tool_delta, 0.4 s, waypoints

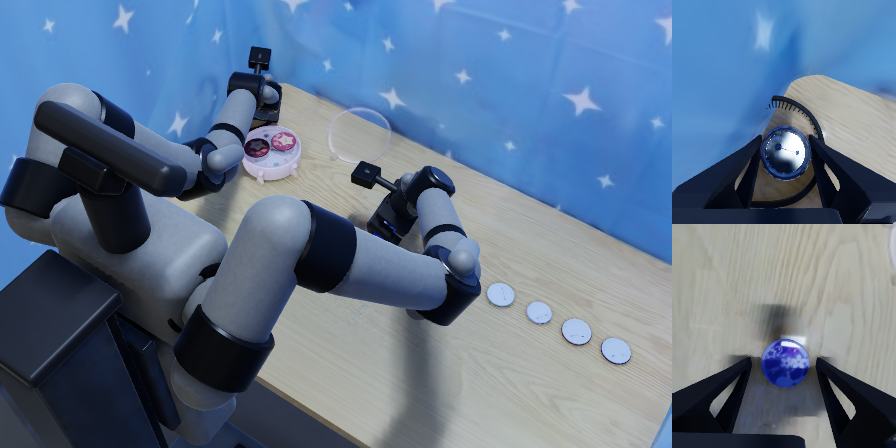R 89 1163 924, -38 90 20, 47 1 88, 79. L -168 1160 1244, -3 77 64, 99 11 -9, 57. Camera 1177, 0 78 62, 100 0 0

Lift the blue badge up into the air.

R500503500498500500437 L498498501501499500515
